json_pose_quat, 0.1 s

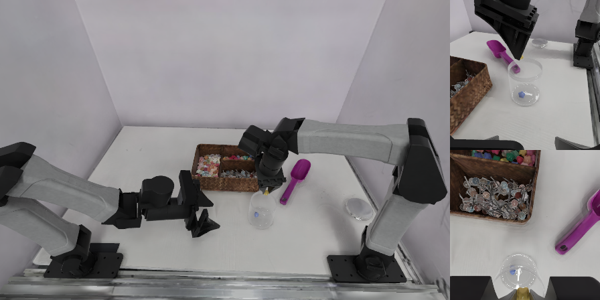R 181 -128 130, 38 0 -93, 10 -99 4, 15. L 112 38 99, 28 -90 -33, -96 -29 -1, 73. Camera -250 2 678, 75 0 -66, 1 -100 1
{"right": {"position": [0.181, -0.128, 0.130], "rotation": [0.008, 0.980, 0.054, 0.192], "gripper": 0.015}, "left": {"position": [0.112, 0.038, 0.099], "rotation": [0.342, 0.654, -0.486, 0.467], "gripper": 0.073}}

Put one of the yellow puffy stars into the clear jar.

{"right": {"position": [0.175, -0.125, 0.127], "rotation": [0.005, 0.981, 0.044, 0.187], "gripper": 0.013}}
